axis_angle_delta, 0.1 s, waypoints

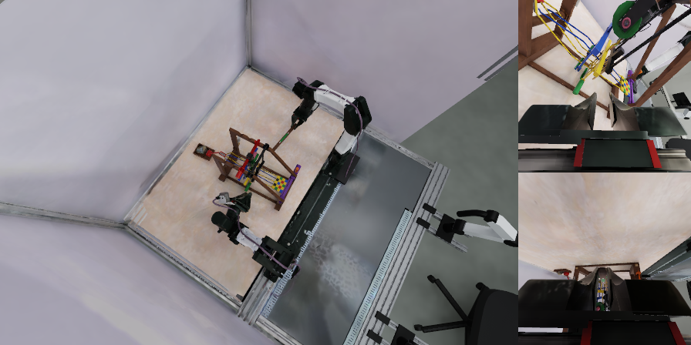R 290 -315 112, 5 27 -96, -99 13 -1, 16. L 297 134 139, 23 -97 -12, -70 -25 67, 23. Camera 128 300 1298, 15 -24 -96, -84 -54 1

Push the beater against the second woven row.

right position: -1.0 0.6 -0.1; rotation: 0.45 0.52 0.73 2.3; gripper: 0.0
left position: 0.2 -2.5 0.7; rotation: 0.00 -0.97 -0.24 33.6; gripper: 2.3
